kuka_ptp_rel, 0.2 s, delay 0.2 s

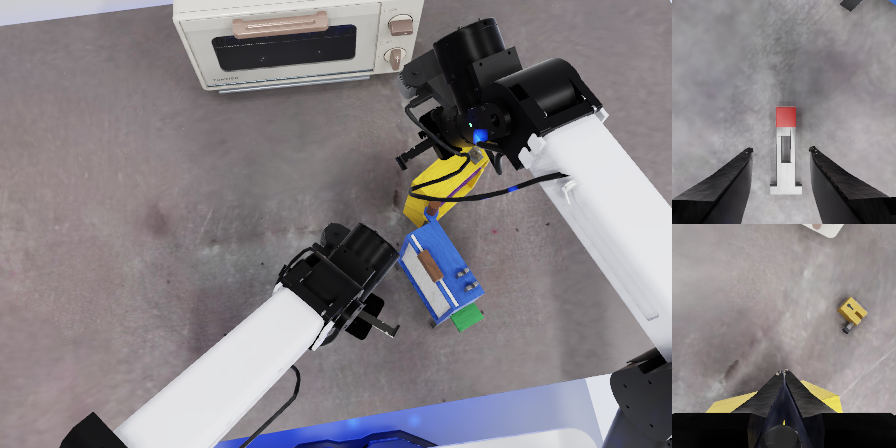R joints 17 115 114 -60 6 -9, 479 -174 179, 45 4 -89, 38 -91 15, 0. L joints -48 119 89 -49 -2 -9, 297 -16 33, 16 -11 -98, -62 -78 -2, 35. Camera 153 10 764, 34 -4 -94, -14 -99 0

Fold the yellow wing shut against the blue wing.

R: PTP_REL {A1 -1.38, A2 6.78, A3 10.09, A4 -5.96, A5 -1.40, A6 1.61}
L: PTP_REL {A1 0.01, A2 -0.06, A3 -0.27, A4 0.24, A5 -0.12, A6 0.23}
L: GRIP(35.8)
